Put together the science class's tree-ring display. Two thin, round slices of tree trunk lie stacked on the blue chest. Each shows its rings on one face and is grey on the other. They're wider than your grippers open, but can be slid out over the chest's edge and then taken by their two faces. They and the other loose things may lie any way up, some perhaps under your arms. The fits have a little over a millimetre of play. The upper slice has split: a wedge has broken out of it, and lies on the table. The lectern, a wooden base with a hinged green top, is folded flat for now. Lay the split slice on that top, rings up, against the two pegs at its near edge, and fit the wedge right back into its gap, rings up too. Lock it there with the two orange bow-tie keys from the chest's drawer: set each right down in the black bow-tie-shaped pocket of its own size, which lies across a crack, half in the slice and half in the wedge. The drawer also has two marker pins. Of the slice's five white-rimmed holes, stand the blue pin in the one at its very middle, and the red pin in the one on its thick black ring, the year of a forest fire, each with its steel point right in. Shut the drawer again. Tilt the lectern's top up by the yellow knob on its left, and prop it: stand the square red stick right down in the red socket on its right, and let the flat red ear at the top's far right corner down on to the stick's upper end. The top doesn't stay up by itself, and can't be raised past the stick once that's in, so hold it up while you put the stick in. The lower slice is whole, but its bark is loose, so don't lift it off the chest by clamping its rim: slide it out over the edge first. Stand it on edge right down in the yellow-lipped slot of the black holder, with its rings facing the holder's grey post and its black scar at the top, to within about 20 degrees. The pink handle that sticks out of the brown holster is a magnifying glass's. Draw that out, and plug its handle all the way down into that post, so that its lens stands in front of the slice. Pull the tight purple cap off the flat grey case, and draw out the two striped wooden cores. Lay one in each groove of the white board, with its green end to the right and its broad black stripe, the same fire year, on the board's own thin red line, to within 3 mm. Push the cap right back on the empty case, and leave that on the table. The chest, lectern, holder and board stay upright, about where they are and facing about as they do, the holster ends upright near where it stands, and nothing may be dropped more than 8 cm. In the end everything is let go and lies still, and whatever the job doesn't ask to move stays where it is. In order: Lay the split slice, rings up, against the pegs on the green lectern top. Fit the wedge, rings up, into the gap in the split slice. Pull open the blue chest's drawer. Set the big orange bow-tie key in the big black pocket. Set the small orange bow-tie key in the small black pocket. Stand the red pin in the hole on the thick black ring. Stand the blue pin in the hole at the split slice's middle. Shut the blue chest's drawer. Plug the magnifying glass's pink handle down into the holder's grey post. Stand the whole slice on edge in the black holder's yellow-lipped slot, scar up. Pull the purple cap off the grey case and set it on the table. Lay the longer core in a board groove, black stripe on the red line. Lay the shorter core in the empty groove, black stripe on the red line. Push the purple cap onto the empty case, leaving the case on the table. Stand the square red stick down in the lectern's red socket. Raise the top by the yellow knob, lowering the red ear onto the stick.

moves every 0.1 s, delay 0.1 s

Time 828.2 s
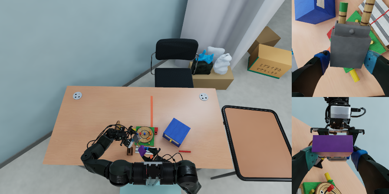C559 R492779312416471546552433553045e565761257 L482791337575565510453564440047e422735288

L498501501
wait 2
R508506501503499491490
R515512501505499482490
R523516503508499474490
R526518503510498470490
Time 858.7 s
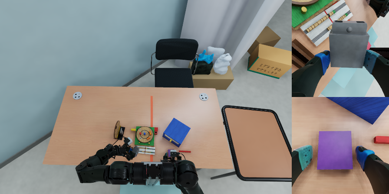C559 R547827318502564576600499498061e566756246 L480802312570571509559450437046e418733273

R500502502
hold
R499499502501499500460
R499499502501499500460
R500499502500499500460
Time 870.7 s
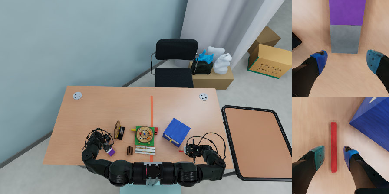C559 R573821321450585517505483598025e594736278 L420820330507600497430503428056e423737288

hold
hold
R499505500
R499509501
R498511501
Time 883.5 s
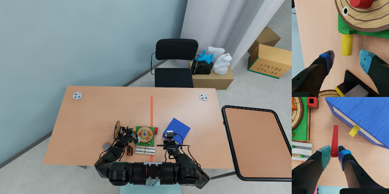C559 R538798330499588547600502499009e576757267 L472819358532561572498577436036e436755282

R502504496498503499492e491504495
R501502499
R501502499
R501502499
R501502499
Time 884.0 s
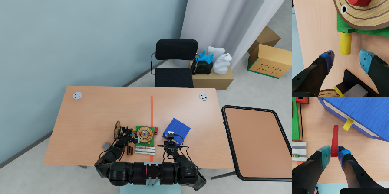C559 R540799328503590544600499494009e572759264 L471819358532561572497577436036e436755282

R501502499
hold
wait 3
L502507508
L505513516
L507512515
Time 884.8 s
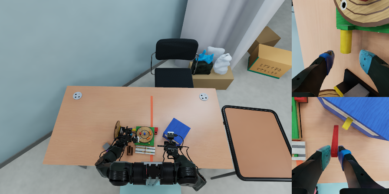C559 R540799328503590544600499494009e572759264 L470821360531562573497577436036e438756283

Re485506490 L506508509
Re485506490 L502504503
R499501497
L503500500500500500465
L503500500500500500465
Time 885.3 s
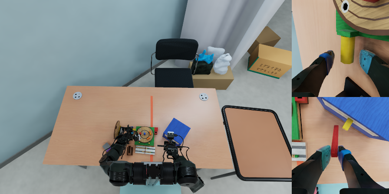C559 R540799328503590544600499494009e569760262 L472823364530562573497577436029e442757287

L503500500500501500479
L503500500500501500484
L503499500500500500484
L503500500500500500484
L500487495
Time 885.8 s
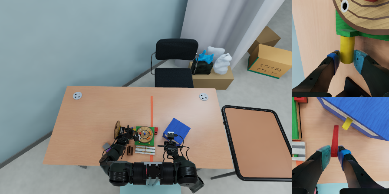C559 R540799328504590544600499494009e568761261 L472823364530562573496577436018e441757287

L499474491499500499490
Re486504493 L501464488
Re482505491 L501463485
R499501499 L501466480
L501469476
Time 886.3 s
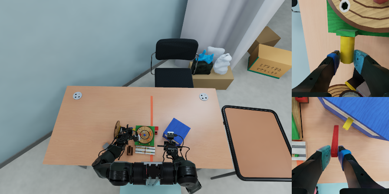C559 R540799328503590544600499494009e564762261 L471810359530562573496577436018e433752281

R497500508494497504492 L501473473
R493499516487494509492e486509528 L501476471
R494500525483491512492e489507544 L501486482
R491504524479489515492 L502495493
R493495531482495507492 L501498499
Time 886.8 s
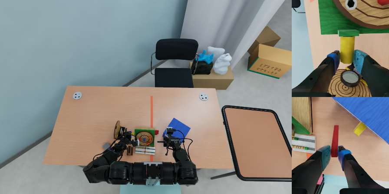C559 R535800332485596522599515504009e563762273 L471800348530562572496576436018e425745274

R496485540487500498492 L501499499
R492474548490500494492 L501499499
R486468552490501495492 L501499499
R478489546493503489492
R467512536496503485492
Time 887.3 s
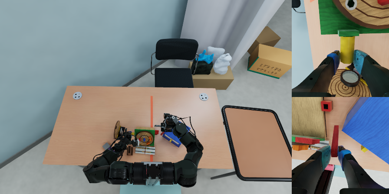C559 R531792352487599498599513497009e568745307 L471800348530562572496576436018e425745274

R465530512495500489492
R476533502496499492492
R491521499498499496492e478498503
R495507497e493497502
R495499501
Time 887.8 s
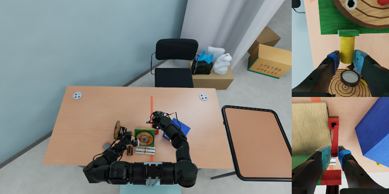C559 R520802358501600492600498493009e548741317 L471800348530562572496576436018e425745274

R495500501
R493500499
R494500498
R494500498
R495500500
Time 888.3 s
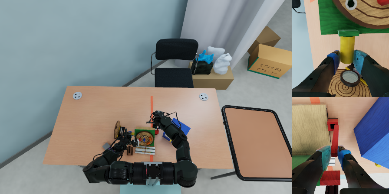C559 R521802358502600493600498493009e548740317 L471800348530562572496576436018e425745274

R497500500
hold
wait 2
R501501499
R501501498
R500501498
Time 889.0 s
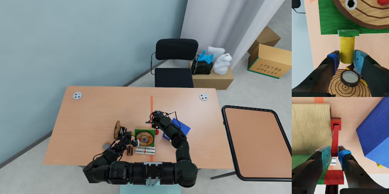C559 R519802358501600493600499495009e547740317 L471800348530562572496576436018e425745274

hold
hold
hold
R501501499
R501502498
R499502498
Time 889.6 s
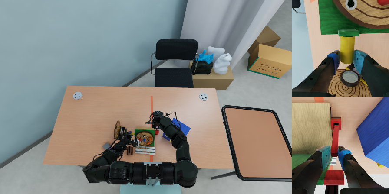C559 R519802358501600493600499495009e548741317 L471800348530562572496576436018e425745274

R498502499
R498502500
R499503500
R499502499
R499502499
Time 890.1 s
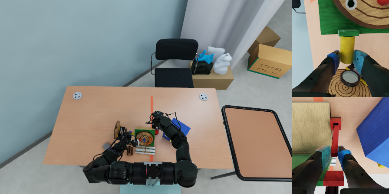C559 R519803357501600493600499495009e548741317 L471800348530562572496576436018e425745274

R499502499
R499502499
R499502499
R499502499
R499502500
R499502500
R499502499
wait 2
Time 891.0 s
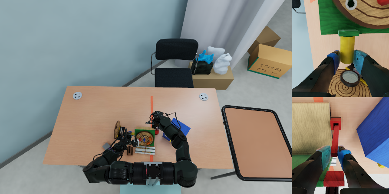C559 R519803358501600493600499495009e547741317 L471800348530562572496576436018e425745274

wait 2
R498500501
R498499502
R497499502
R497500502
R498500502
R498500501
